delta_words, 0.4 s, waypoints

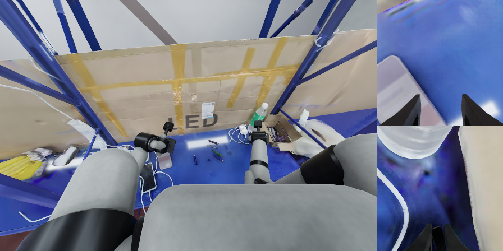R 451 632 484, 40 74 54, 91 -32 -24, 9. L -103 541 376, 18 83 53, 96 -2 -29, 32. Base. Camera 652, 0 72 70, 100 1 0

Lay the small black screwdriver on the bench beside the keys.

R left 2 up 16 near 16 tipnear 1 ccw 2 tipleft 2 close 4 L down 1 tipaway 0 open 1 B500500500
